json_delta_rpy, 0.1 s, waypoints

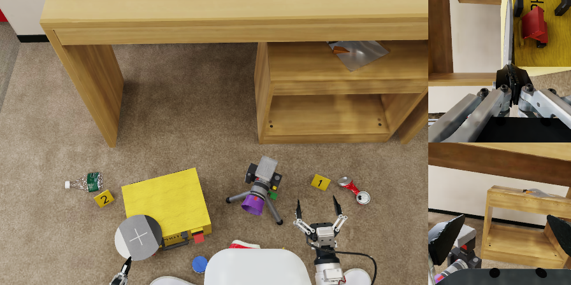R 371 -228 520, 100 5 7, 4 -99 13, 98. L 265 375 160, 96 -26 -8, -8 3 -100, 4. Camera -8 50 1581, 47 1 -88, 0 -100 -1

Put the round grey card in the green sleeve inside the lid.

{"left": {"position": {"x": -0.8, "y": 0.9, "z": 19.1}, "rotation": {"roll": -0.9, "pitch": -0.5, "yaw": 0.0}, "grip": 0.00}}
